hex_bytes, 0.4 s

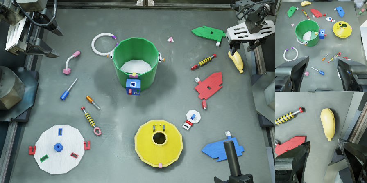R 346 747 518, -2 100 3, 98 2 20, 53. L -204 530 393, 63 77 -2, -2 0 -100, 57. Camera 836, -1 90 44, 100 1 0

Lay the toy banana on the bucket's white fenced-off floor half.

8108848877FF8187EC2A380080080080080080015A
